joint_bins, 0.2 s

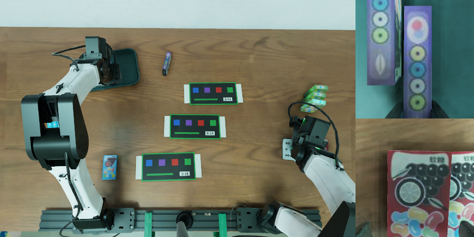R joints -20 76 27 -15 20 -19, 226 -394 41, 26 -46 -85, -16 -89 43, 59. L joints 1 123 85 -26 -2 -7, 499 278 43, 44 7 -90, 18 -98 1, 16. Camera 65 32 799, 33 -1 -94, 0 -100 1

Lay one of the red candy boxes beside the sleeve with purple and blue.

128 136 128 134 131 129 164 128 123 136 115 128 128 41
